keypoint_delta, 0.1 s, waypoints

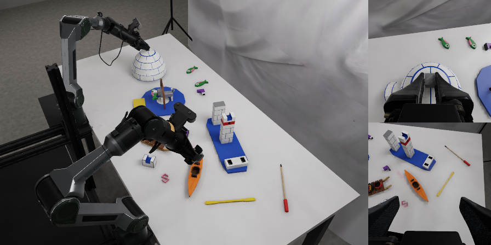R 8 713 654, 45 80 38, 64 0 -77, 100. L -190 859 1454, 72 65 24, 34 -2 -94, 18. Camera 1009, 0 69 73, 100 0 0

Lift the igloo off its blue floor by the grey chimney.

R501499500498502500498502500 L498502503496498518504497493
